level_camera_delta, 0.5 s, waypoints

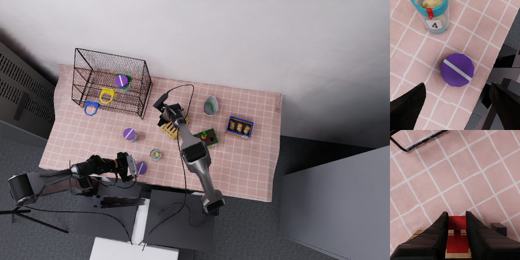R -148 1162 431, -25 95 20, 63 0 78, 22. L -299 1142 157, 38 92 7, 30 -5 -95, 84. Camera 1212, 1 96 29, 100 -1 0

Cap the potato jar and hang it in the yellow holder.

R501500501500501500478 L501503502506512497499
